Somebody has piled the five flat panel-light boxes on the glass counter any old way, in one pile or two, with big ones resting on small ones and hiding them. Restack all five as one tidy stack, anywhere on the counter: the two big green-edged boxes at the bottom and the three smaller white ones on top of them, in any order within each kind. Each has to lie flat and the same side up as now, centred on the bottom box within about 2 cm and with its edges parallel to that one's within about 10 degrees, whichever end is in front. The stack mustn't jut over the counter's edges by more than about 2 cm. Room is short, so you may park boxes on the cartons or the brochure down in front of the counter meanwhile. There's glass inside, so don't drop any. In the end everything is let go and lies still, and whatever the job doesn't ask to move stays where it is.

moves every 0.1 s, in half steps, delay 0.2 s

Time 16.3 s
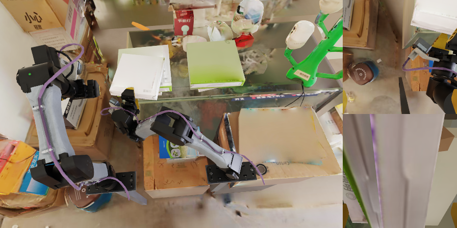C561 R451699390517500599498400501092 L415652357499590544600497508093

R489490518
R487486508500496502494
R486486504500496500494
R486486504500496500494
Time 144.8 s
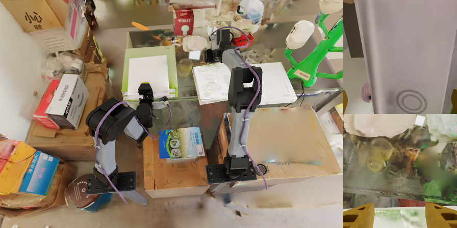C561 R549699448488575566599500517043 L466695393498502600498600498093

R498504502
R498506500
R498506500
R500506500
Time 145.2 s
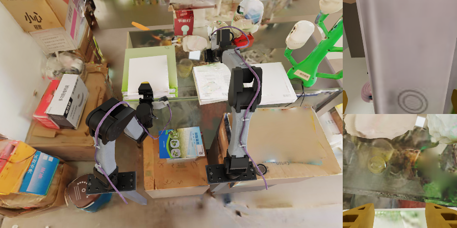C561 R549699448488574566598500517043 L466695393498502600499600498093

R500504500
R500504500
R500504500
R503494491507494491540 L496500474498496500500
R505484483515486479540 L492502451496494499500
R509476456520480471530 L497512430490496502500
R513452439527476463510 L502510425490498502500
R514428433534474460505 L502514449480498503460
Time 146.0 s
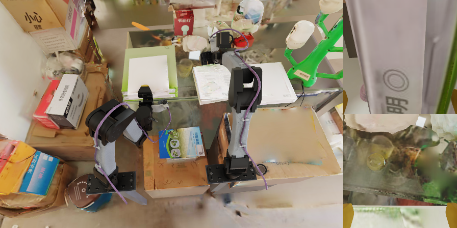C561 R549701447488574566598498520082 L465697390497504600497600495093

R514420437536474458500 L500522474473498506460
R512434462531482467500 L495520493473496506460
R513450455527482465500 L497524496471498509461
R515462443525482464500 L500524498469498509470
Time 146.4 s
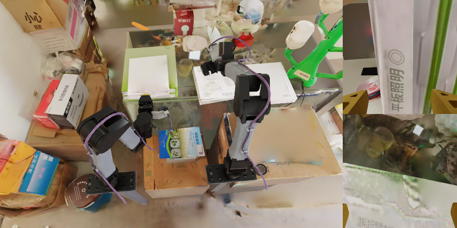C561 R550698432489570571592480534092 L466697380499510599498599489049

R513472445517484469500 L502516502475498506489
R513460445521484466500 L507496507480500503500
R513454443525482466500 L509488509482500501500
R514466447520486471500 L509488507486502500500
